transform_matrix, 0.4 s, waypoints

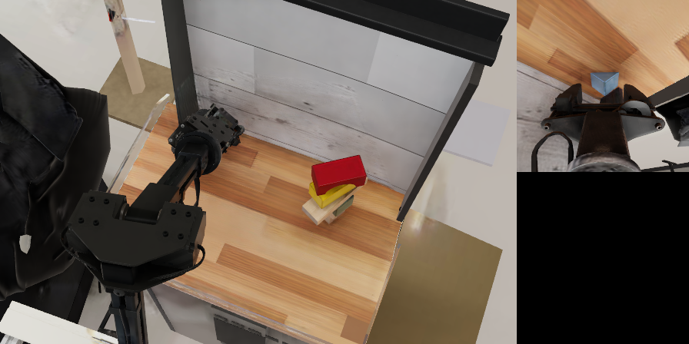R 376 95 37, 34 28 -90, -63 77 1, 56. Camera -7 -129 862, 40 15 -90, 35 -94 0
matrix: -0.696 -0.634 0.336 0.376 -0.568 0.773 0.282 0.095 -0.439 0.005 -0.899 0.037; gripper: 0.056

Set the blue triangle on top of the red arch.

matrix: -0.688 -0.645 0.332 0.379 -0.577 0.764 0.287 0.102 -0.439 0.006 -0.898 0.024
